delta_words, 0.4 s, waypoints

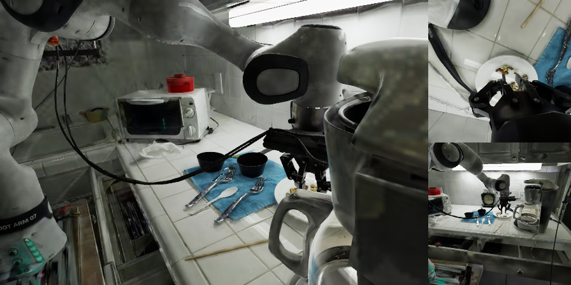R 193 326 477, 3 100 6, -78 -1 63, 34. Camera 374, -3 36 93, 100 7 0

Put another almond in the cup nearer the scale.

R right 9 down 8 near 1 tipright 1 open 1
